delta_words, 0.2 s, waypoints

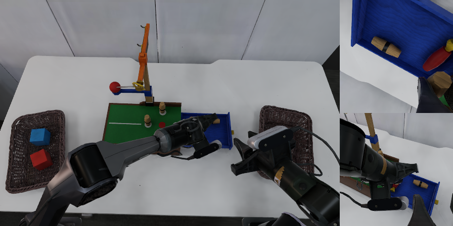R 195 566 233, -35 53 77, 91 1 41, 37. L 90 746 356, 16 86 48, -87 35 -34, 21. Camera 884, 1 88 48, 100 -1 0

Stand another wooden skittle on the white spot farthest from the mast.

R left 1 tipaway 0 open 1 L left 17 up 43 near 14 tipnear 10 ccw 21 tipright 22 close 21
